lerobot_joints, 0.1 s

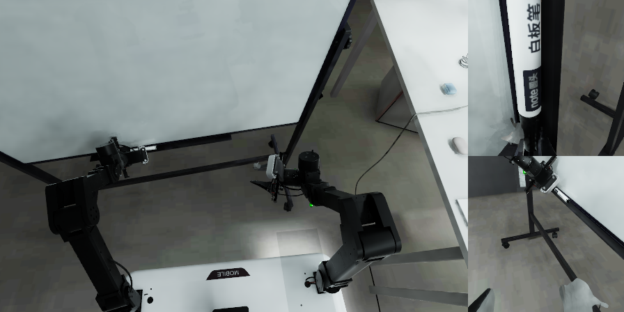R joints 3 101 39 29 -65 -32, 342 -122 83, 28 93 -25, 96 -29 1, 43. L joints 10 132 77 13 0 96, 551 399 -52, 70 13 -70, -70 -4 -71, 13. Camera 41 -33 865, 44 -3 -90, -9 -100 -2
{"right_j1.pos": 3.3, "right_j2.pos": 101.5, "right_j3.pos": 39.0, "right_j4.pos": 29.4, "right_j5.pos": -64.9, "right_j6.pos": -31.6, "right_grip.pos": 50, "left_j1.pos": 10.3, "left_j2.pos": 131.7, "left_j3.pos": 76.6, "left_j4.pos": 12.7, "left_j5.pos": -0.4, "left_j6.pos": 95.6, "left_grip.pos": 15}

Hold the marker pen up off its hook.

{"right_j1.pos": 3.0, "right_j2.pos": 101.7, "right_j3.pos": 38.6, "right_j4.pos": 28.2, "right_j5.pos": -63.4, "right_j6.pos": -31.9, "right_grip.pos": 51, "left_j1.pos": 10.3, "left_j2.pos": 131.7, "left_j3.pos": 76.6, "left_j4.pos": 12.1, "left_j5.pos": -0.5, "left_j6.pos": 95.7, "left_grip.pos": 0}
